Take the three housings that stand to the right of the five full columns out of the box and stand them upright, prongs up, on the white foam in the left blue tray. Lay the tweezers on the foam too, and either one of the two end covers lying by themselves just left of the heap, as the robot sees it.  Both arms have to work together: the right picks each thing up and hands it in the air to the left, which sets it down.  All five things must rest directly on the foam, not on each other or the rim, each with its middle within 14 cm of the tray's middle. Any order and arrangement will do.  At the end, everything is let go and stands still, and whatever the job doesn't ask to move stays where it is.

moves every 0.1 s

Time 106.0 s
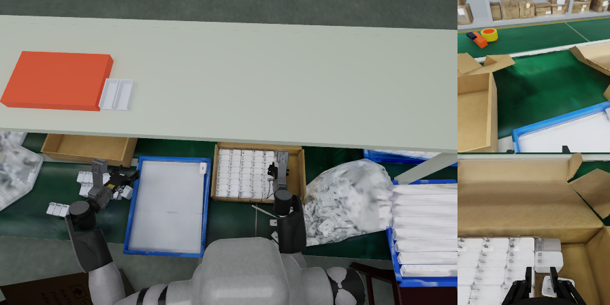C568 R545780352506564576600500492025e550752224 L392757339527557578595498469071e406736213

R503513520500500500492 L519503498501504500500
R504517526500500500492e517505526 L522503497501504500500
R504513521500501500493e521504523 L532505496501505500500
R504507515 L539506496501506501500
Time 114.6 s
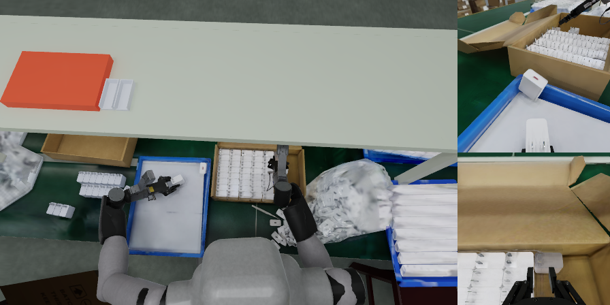C568 R546782361506564576600500492020e574752239 L433794335577550540546500411028e402733235

R503516528 L501506500e496495505
R503512523500501500495 L501506500e494494505
R502507515 L499507499
R500505508 L500505500
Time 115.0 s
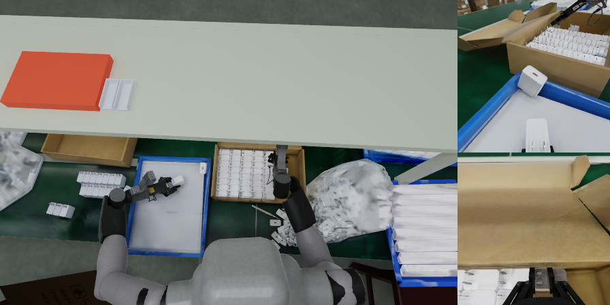C568 R547787369507564576600500491015e574752245 L433797335577550540546500411028e401732236

R499506503 L500503501
R499506500 L501502500500500499520
R499506500 L501501500500500499520e495494503
R500504500500500500484 L501500500500500500518e493492503
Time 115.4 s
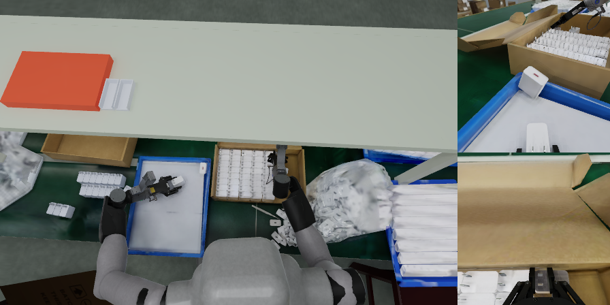C568 R546788369507564577600500491011e574752245 L434797335577549540546500411045e400731237

R500504500499500500484 L499502499499501501505
R500503500499500500493 L500493499
R500502500500500500494 L498485500
R501496497500500500494 L494467497
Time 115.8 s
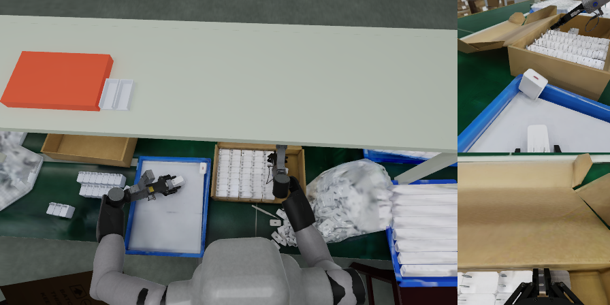C568 R546789369506564576600500492006e574752245 L433793335577550539546499411047e398728235

R502489494 L493453495
R505471492 L509451493501499501500e474469477
R507457491 L528457492501498501500e478471476
R501445487501497500494 L552475486500499502500
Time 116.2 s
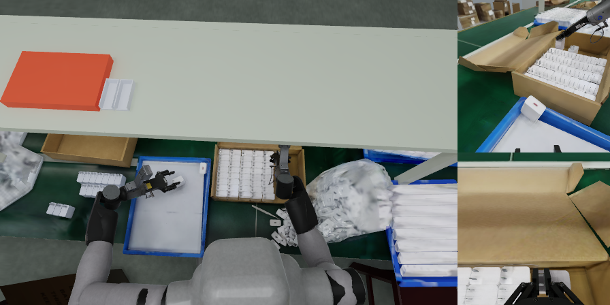C568 R547777365506565576600499493006e575752243 L438774335575550544549502413047e390720227

R494441482502494501494 L563486487501498501500
R473461475504486502494 L570493485501498500500
R455486467504479501494 L570496486501497500500
R446503460502475500494 L573499486500497500500
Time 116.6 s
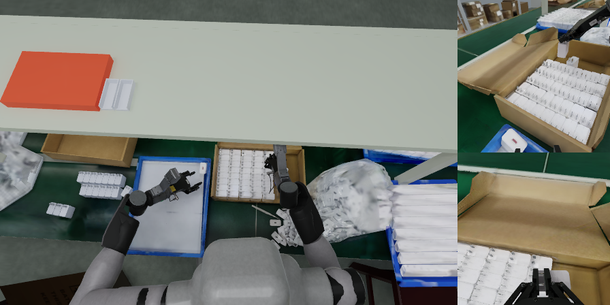C568 R534765354487562577599501516006e581750239 L462771333570551550555506417047e392723223

R446503461503475500494 L574500486500498499500
R447503462503475500494 L572500487501498499500e527531501
R448504462502475500494 L571500487501498499500e531533502
R457503469502479500494 L562500488500498498500
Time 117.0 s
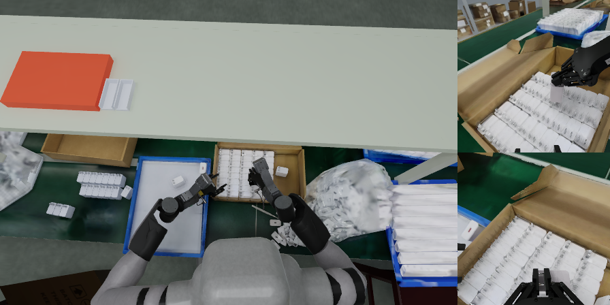C568 R513766339460559570587501548006e593745237 L487771330566550555559509420047e402734223

R464501475503483500494 L553501488
R476499484502489500494 L536501491499500499500
R485499490501493500494 L526500492
R493498497501497500494 L515501494
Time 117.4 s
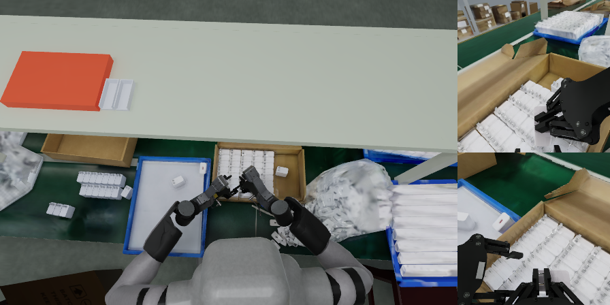C568 R504767333450558565580500561006e597743239 L499770329566550556561509421047e408739225

R497498500 L509502494
R500498501 L504503495
L504503495
L504503494
L504503494
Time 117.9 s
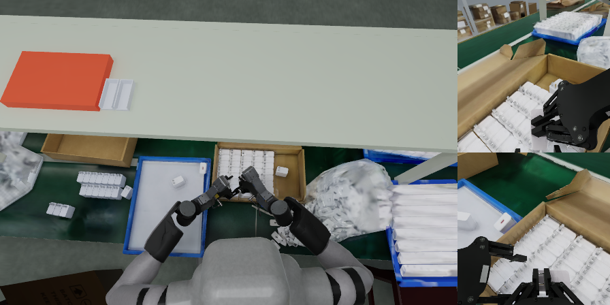C568 R504767333450558565579500561006e597743240 L500771328566550556560509421047e409739225

L503502496
L502500498
hold
hold
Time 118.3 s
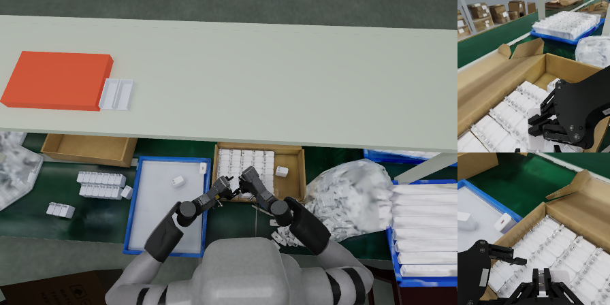C568 R504767333450558565579500561006e597743240 L500771328567550555560508420047e409739225

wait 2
L504503503
L508506506
L514512511
L517515514
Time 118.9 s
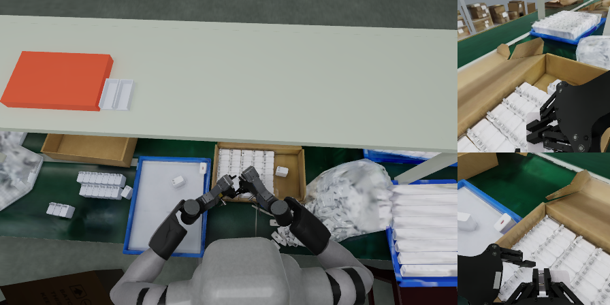C568 R504767333450558565579500561006e597743240 L504774330567550555560508420047e412741228

L514512512500499500494
L509508508500499500494
L506505505
L503504503
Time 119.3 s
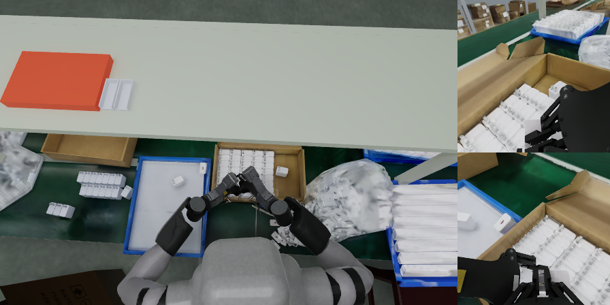C568 R504767333450558565579500561006e597743240 L508776333566550556560508421042e415743231

L501502502500500500460
L501502501500500501460
L501502501500500501470
L501502500499500500472
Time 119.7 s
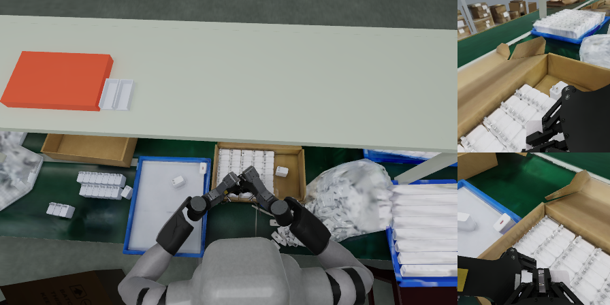C568 R504767333450558565579500561006e597743240 L508776334566550556560509421028e416744232

R499500499500500500516 L501502499499500500472
R499500499500500500516 L501502499499500500472
R499500499500500500514
hold
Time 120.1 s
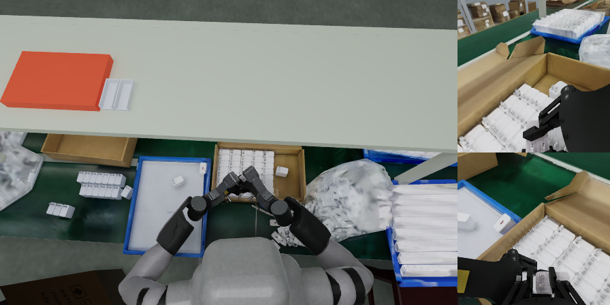C568 R504766333450557565579500561021e597743239 L509777334566550556560508421028e416744232

hold
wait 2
R502493497
R504485495
R514477494500497499500
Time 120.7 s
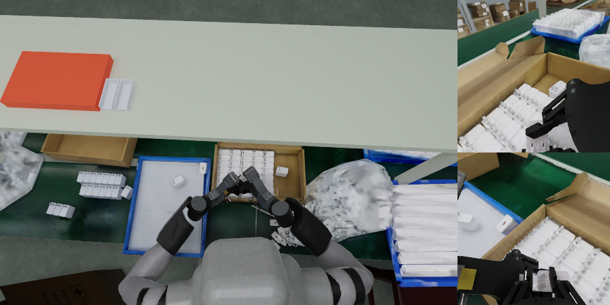C568 R505763331449558564579500562022e599741239 L509777334566550556560508421028e416744231

R523475493500494499500
R538491499499489497506 L494496496
R547509503498486495506e558444505 L488491491
R556519508499485493509 L470484484
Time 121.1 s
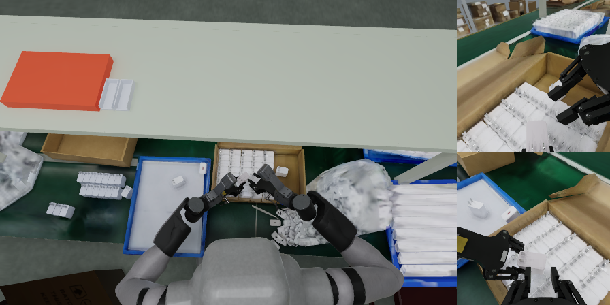C568 R517760330440560553566501575028e615727241 L505774331566550555560507421028e412741229

R556520506499484493506 L456480478500502500490
R556521506498485493508 L440485485500503500490
R555520507498485494506 L432492494499504500490
R555519507498484494508 L426499499499504500490
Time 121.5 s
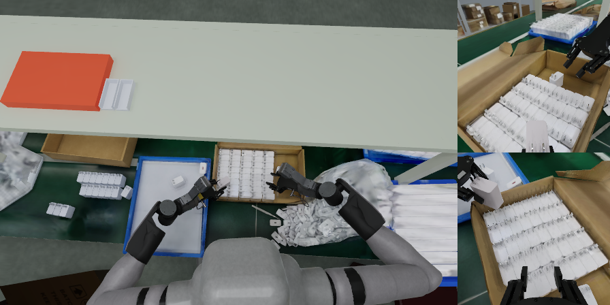C568 R536767331432565535546499589037e626709243 L483769326571549550556505417028e398729221

R555518508498485494505 L424502500499504501490e474467486
R552517510498485495508e499500510 L428516495498504501490e483475488
R550516511498485495505e494511513 L432527492498504500490
R537512522499491497505 L437539488497504500490
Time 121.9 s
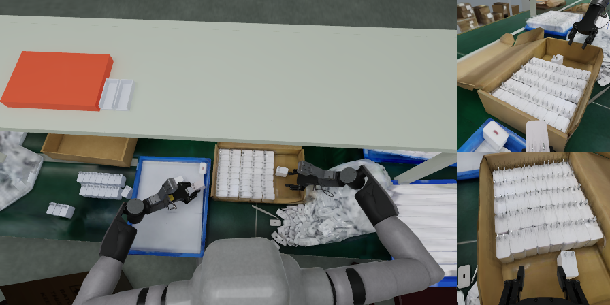C568 R556775333431571517524500597046e626708248 L456775322575549544549502413028e391721217

R525509532500495499500 L441543488497504500490
R510504532 L458543491497502500490
R503501531 L473541497499501500490
R500499521 L490530499
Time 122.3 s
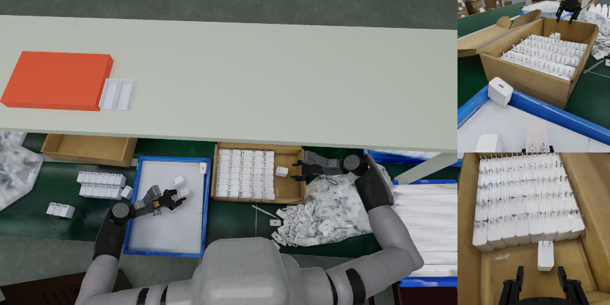C568 R560778344431571515521500598047e621715256 L442791319577550539546500411028e393723219

R500499513 L496520501
R500499506e500496506 L500508502
R500499502e502494504 L500502501
R503499501
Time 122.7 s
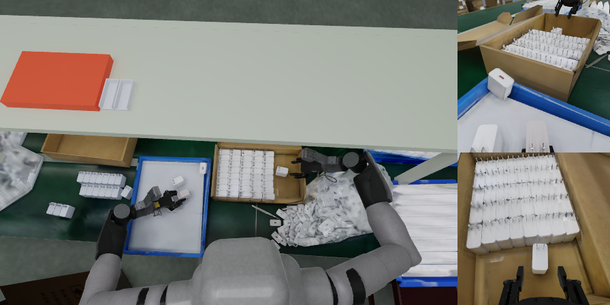C568 R560778346431571515521500598047e620715258 L441795319577550540546499411028e394725220

R502499502
R502499501
R502499501
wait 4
R495507501 L500502500
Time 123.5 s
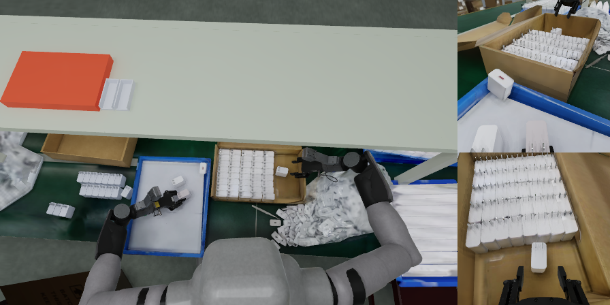C568 R561778346431571515521500598047e620715258 L441795319577550539545500411028e394725220

R491514502500501500500 L500503500
R483524503500502500495 L500505500
R480530503499502500495 L500507500
R482526501499501501495 L500507500
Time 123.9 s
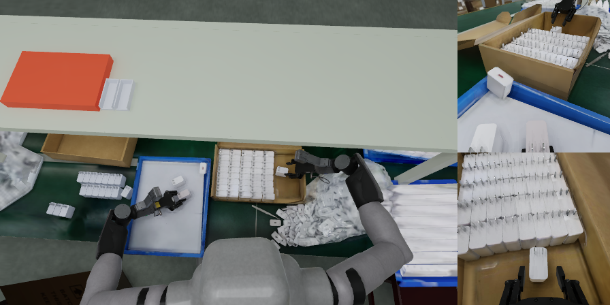C568 R555786347432571517523500597043e617719260 L441796319577550540545500411028e395726221

R487517502 L500507500
R493509502 L500506500
R495505500 L500505500
R497503500500501500460e501497502 L500503500499500500520
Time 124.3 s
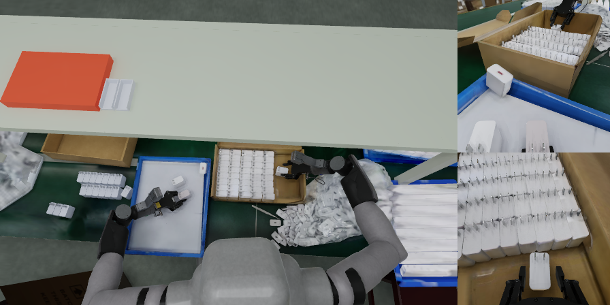C568 R552790348431570517524500597035e615722261 L441798319577550539545500411029e396727222

R498502500500501500460e502496502 L500502500499500500520
R500501500500500499471 L499501500499499500518
R500501500500499499472 L499502499499499500505
R501495498500500500473 L499493498
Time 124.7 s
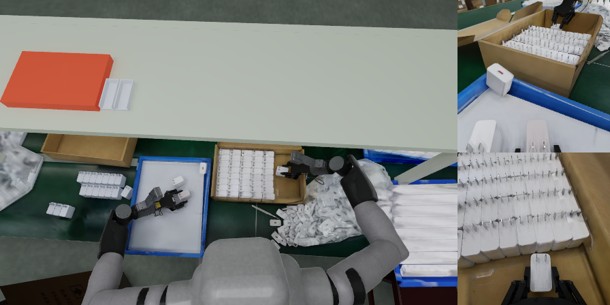C568 R552790348431571517524500597028e616720261 L441798319577550539546500411047e395726221

R501488497500500500473 L498485498
R502474487500500501490 L494465497
R502462478501500504490 L492450495
R499458468502499505490 L508447497501504501500
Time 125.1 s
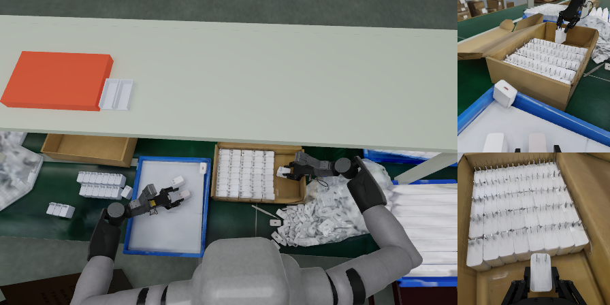C568 R552778342428567518525500597028e621714256 L440783319577550539546499411047e390719218

R495459462502498505490 L527453497500508502500
R473475466501494502490 L549467499500512502500
R454492473499491499490 L561477503500515503500
R438496479499490501490 L570485504500516502500
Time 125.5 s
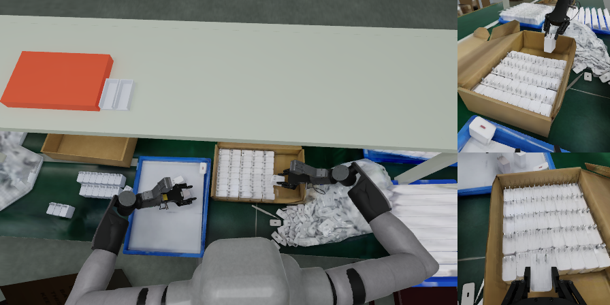C568 R540770330426566513517500599028e624710251 L459772318580554525530499405047e390719223

R436495483501490502490 L570486506501515501500
R437496484501490502490 L570490506501515501500
R439496484500491501490e474533517 L569491506500515501500
R449495487500492501490e476528515 L559492505500513501500
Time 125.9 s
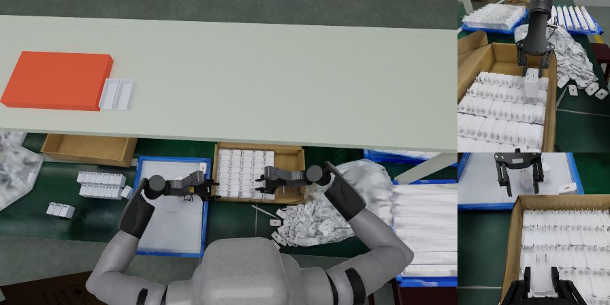C568 R518770324425566503505500600028e617720258 L485770319582556508510499400047e398728238

R456494489501493502490 L549494505501510501500
R472497494501496501490 L532497504500507501500
R481497495500497501490 L521498502500505501500e505496520
R491499498 L508500502e498494511
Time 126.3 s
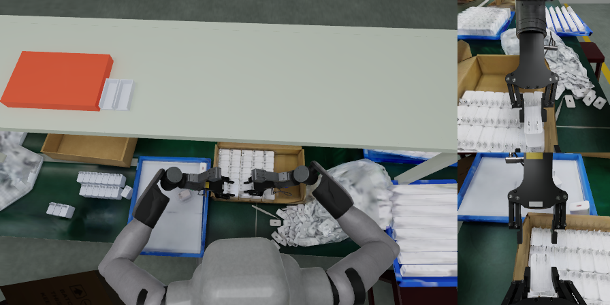C568 R508768322424565500499500600028e612725261 L497768320582557500500500400047e403730248

R496499499
hold
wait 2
L504504501
L509507501
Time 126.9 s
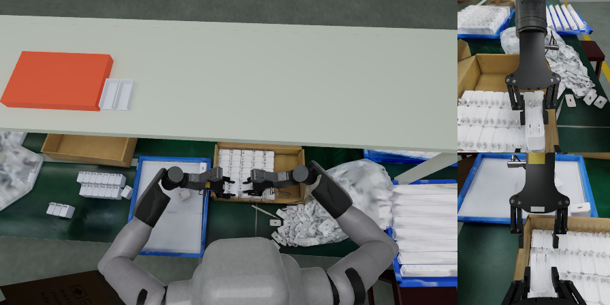C568 R507768321424565499499500600028e611725262 L498770321582558500500500400047e404730249

L517511500
L522514500
L519512499499500499494e507503507
L513508499499500499494e503500506
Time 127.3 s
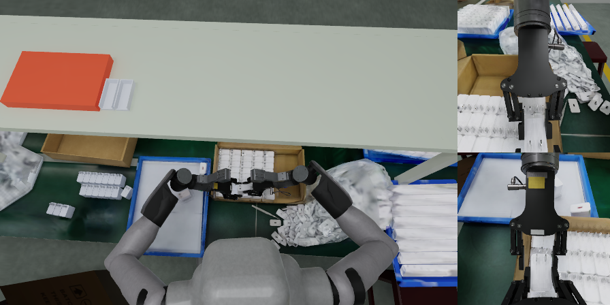C568 R507768321424565499499500600028e611725262 L505774321582557500501499400044e407732251

L505505500
L504502500
L503501501501500500460
L502501500501500500460
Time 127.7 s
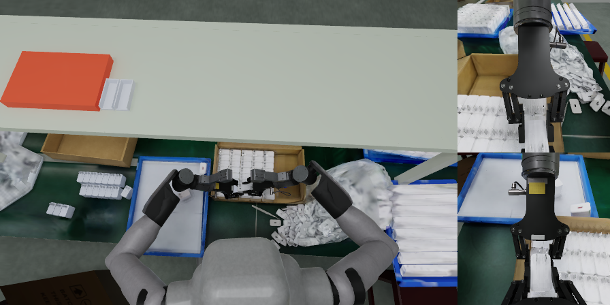C568 R507768321424565499499500600028e611725262 L506775321582557500501500400029e407732252

L501501500500500500470
L501500499500500500472
R500500500500500500520 L501500499500500500472
R500500500500500500520 L501500499500500500472
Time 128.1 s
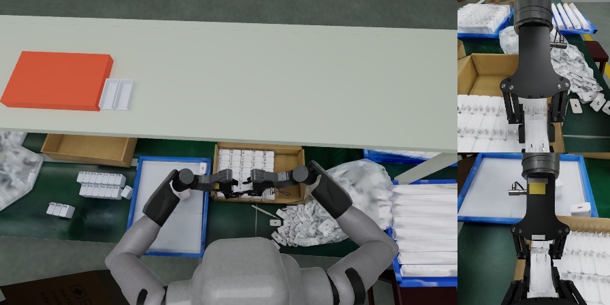C568 R507768321424565499499500600036e611725262 L506775321582557501501500400028e407732252

R500500500500500500517
hold
hold
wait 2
R504493500
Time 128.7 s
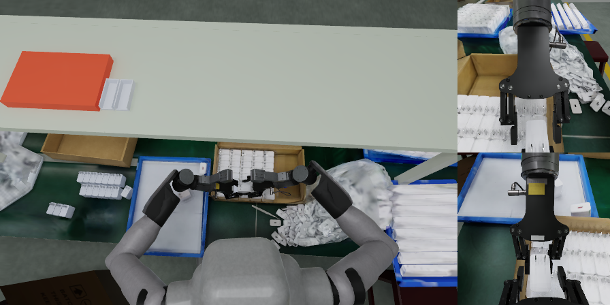C568 R507768321424565499499500600046e612725261 L506775321582557500501500400028e407732252

R509486500
R521480497501502500500 L494496500
R530478492501504501500 L488491500
R536497481501507500493 L470484499e478483492
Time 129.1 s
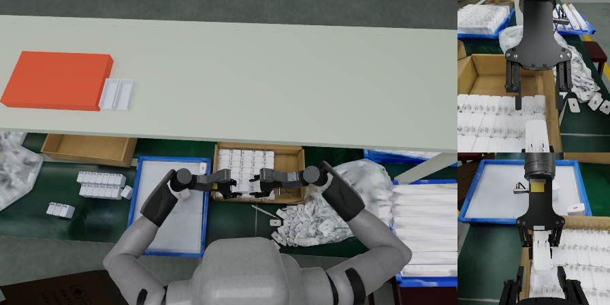C568 R515761319422563503503499600045e619718256 L503773320582557500500499400028e404730250

R538515472500510500493 L457479497500498500490e470477485
R538525463498511500490 L443486492501493500490
R539527462498511500494 L438494485501490498490
R538529460498510499491e519403504 L435505478500488499490
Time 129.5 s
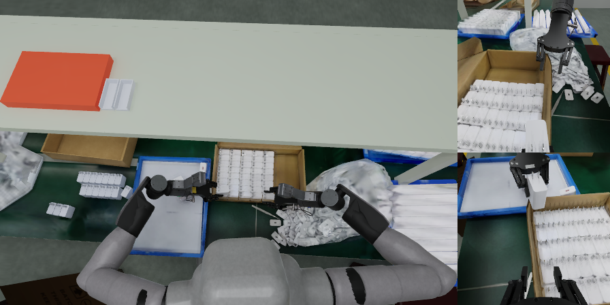C568 R529766310421559518520497598034e630697243 L482767316583554509511501401028e392720238

R538533458497509498494e497384555 L435508478500488499490
R536540465497510497493 L440519476499488498490
R525548466497510500500e498494513 L442530476499486498490
R515549476496510502500e504539473 L448541475498486499490
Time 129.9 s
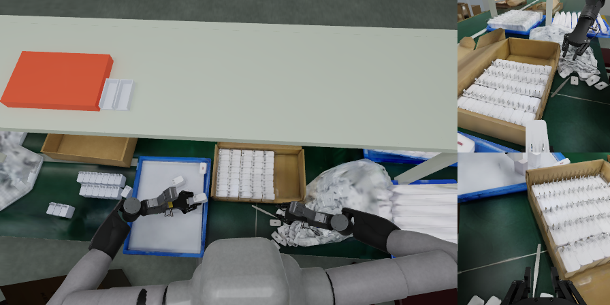C568 R540781299425560528534498594027e631680248 L460774309582551526529502404028e384707222

R507546489497508501500 L452546476498487499490
R501534501499509502500 L468544483498491499490e504508486
R499523507501507502500e491546463 L480543489498495500490e509522491
R499515504501504502500e492529477 L493528497
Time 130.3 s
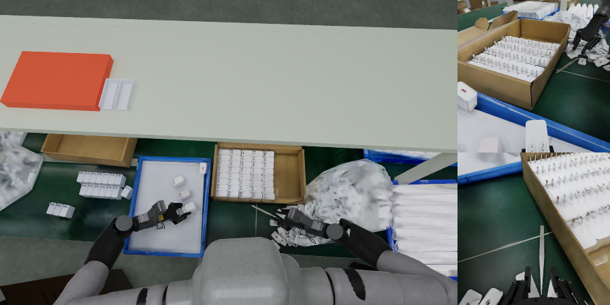C568 R542794298427560534542500591026e630699233 L449790303580550533539500408028e385708217

R499509504500504502500 L496518499
R500504502 L499507501
L499502502
hold
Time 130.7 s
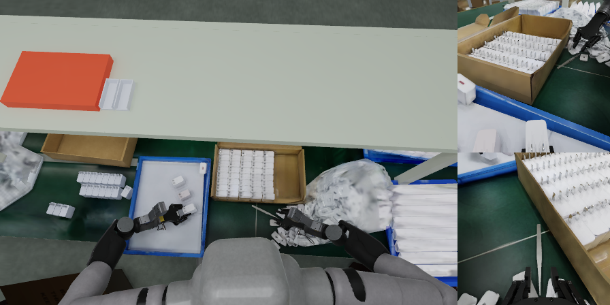C568 R542796298427559535544500590026e628703230 L448794303580550534539500408028e386711217

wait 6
R494503503 L500502500
R488507505 L500503500
R479511510501501500500 L500505500
R474513513501502500500 L500505500
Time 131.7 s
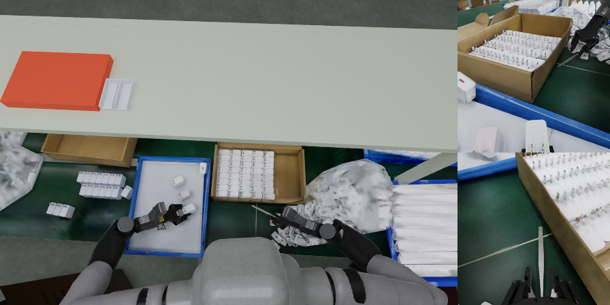C568 R536800300428560536544500590026e626710228 L448795303580550534539500408028e386712217

R477509512 L500506500
R484505509 L500506500
R493505505 L500505500
R498505501 L500503501
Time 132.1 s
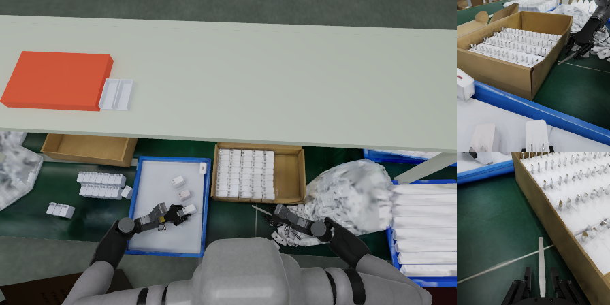C568 R531802303428559537545499589026e622718227 L448797303580550534539500408028e387714217

R500505500 L500501501500500500520
R500505500 L500501500500500500520
R499504501500501500473 L500501500500500500518
R498504501499501500473
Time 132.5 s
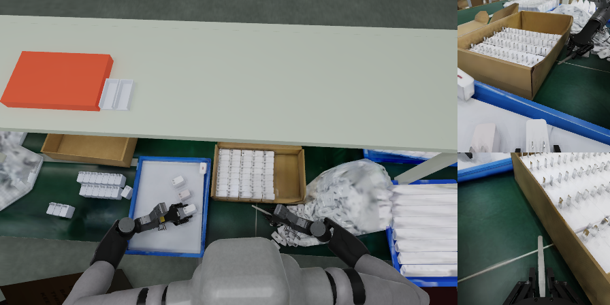C568 R531804303428559537546499589011e621719227 L448797303580550534539500408047e387714218

R499503500499500500485 L499494500
R500502499500500500493 L498488499
R501495495500500500493 L495473498
R500488492499500499493 L493461496
